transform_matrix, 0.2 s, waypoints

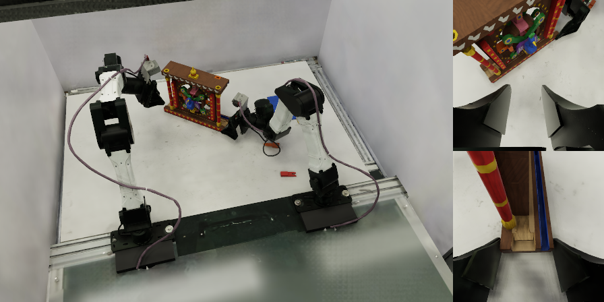R 413 -73 22, 62 74 -27, 76 -65 -1, 72. L 439 176 200, 21 -86 -46, -97 -24 0, 46. Camera -595 162 1148, 61 -14 -78, -22 -98 0
right matrix: 0.180 0.764 0.620 0.413 0.200 -0.645 0.737 -0.073 0.963 -0.009 -0.269 0.022; gripper: 0.072
left matrix: 0.116 -0.970 0.214 0.439 -0.447 -0.244 -0.861 0.176 0.887 0.004 -0.462 0.200; gripper: 0.046

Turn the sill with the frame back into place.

right matrix: 0.184 0.717 0.672 0.406 0.189 -0.697 0.692 -0.066 0.964 0.000 -0.264 0.022; gripper: 0.032
left matrix: 0.115 -0.970 0.215 0.440 -0.447 -0.244 -0.861 0.176 0.887 0.003 -0.462 0.200
